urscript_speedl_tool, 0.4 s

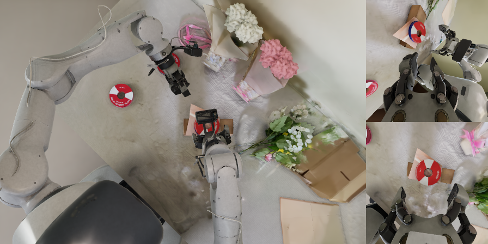R 92 1220 123, -9 86 50, 99 1 16, 111. L 4 1150 254, 47 61 -64, 40 -79 -46, 27. Camera 1368, 0 99 13, 100 0 0

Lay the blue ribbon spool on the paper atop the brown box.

speedl(in_tool([-0.001, 0.001, -0.012, 0.00, 0.00, 0.00]), a=5) # right
rq_move(19) # right
speedl(in_tool([0.000, 0.000, 0.000, 0.00, 0.00, 0.00]), a=5) # left
rq_move(195) # left
